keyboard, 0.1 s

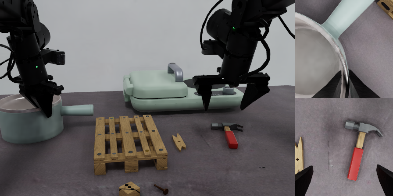R 182 221 632, -5 94 34, 99 1 13, 87. L -247 244 652, 13 98 17, 78 0 -62, 9. Camera 315, 0 30 95, 100 0 0

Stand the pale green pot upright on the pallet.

L> r12 x9
